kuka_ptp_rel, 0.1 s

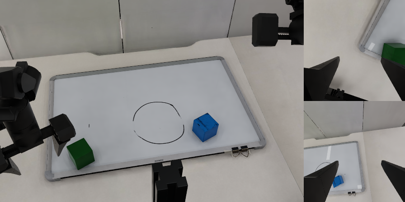R joints 3 72 73 -45 0 8, 352 -289 288, 72 2 -69, -6 -99 -10, 86. L joints -7 96 55 -52 0 -31, 258 271 78, -4 1 -100, 41 -91 -3, 86. Camera -163 79 709, 66 -11 -74, -16 -99 0

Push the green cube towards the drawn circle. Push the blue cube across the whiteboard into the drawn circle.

R: PTP_REL {A1 1.26, A2 1.28, A3 -0.42, A4 -0.86, A5 0.10, A6 4.32}
